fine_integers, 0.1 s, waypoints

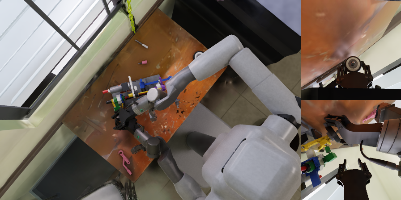R 467 190 169, 31 78 -54, -73 56 39, 48. L 459 164 48, 76 0 -65, 43 75 51, 67. Camera 368 78 1330, 3 -6 -100, -78 -62 1
46654,19027,16947,-7949,21599,9405,4791,45936,16402,4791,8179,21510,3769,6716

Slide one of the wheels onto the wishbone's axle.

46184,18012,17447,-7928,21604,9444,4832,45936,16402,4791,8275,21446,3733,7235
